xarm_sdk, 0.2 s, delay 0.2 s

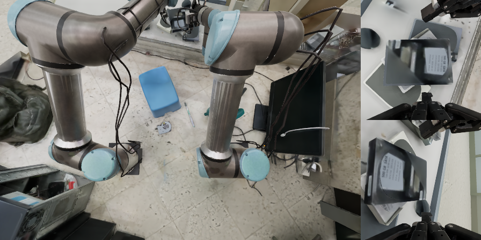R 824 -76 130, 77 30 -56, 56 11 82, 0. L 802 75 128, 5 -24 -97, -98 -19 0, 1. Camera 78 -10 838, 16 0 -99, 0 -100 0
right.set_servo_cartesian([824.3, -75.9, 129.9, 124.4, -4.8, 108.3])
right.set_gripper_position(0)
left.set_servo_cartesian([801.8, 75.1, 127.6, -179.9, -14.1, -79.1])
left.set_gripper_position(7)

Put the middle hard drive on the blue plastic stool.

right.set_servo_cartesian([823.3, -74.7, 125.2, 124.6, -5.0, 108.4])
right.set_gripper_position(4)
left.set_servo_cartesian([802.9, 76.1, 125.2, -179.8, -14.1, -79.0])
left.set_gripper_position(0)
